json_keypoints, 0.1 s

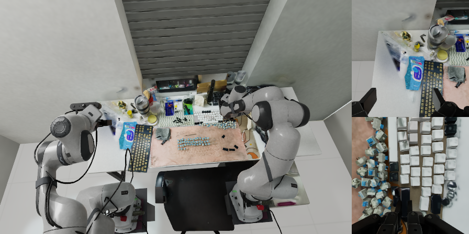R 547 -376 34, -1 0 -100, 100 -4 -1, 11. L 349 410 458, 48 1 -88, -1 -100 -1, 88. Camera -110 40 1320, 47 -2 -88, -7 -100 -2
{"right": {"points": [547.9, -375.8, 154.1, 531.6, -375.4, 34.2, 562.9, -376.6, 34.0]}, "left": {"points": [290.9, 409.7, 562.9, 348.4, 356.5, 457.2, 349.1, 464.4, 458.4]}}

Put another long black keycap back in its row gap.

{"right": {"points": [551.3, -375.9, 148.6, 540.8, -375.7, 28.6, 561.1, -376.5, 28.5]}}
